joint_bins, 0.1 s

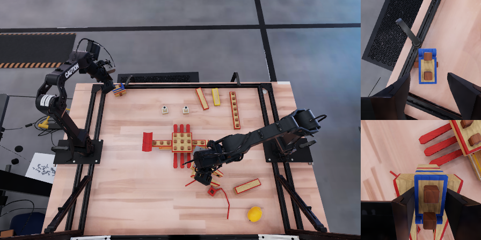R joints 17 100 78 -47 4 41, -103 -75 129, -2 35 -94, 90 -39 -17, 31. L joints 82 99 72 -53 17 56, 336 363 107, 14 -31 -94, -91 -41 0, 49. Camera -301 15 1024, 42 0 -91, -1 -100 0

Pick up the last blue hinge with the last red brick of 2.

126 131 131 124 126 121 0 128 128 128 128 128 128 158
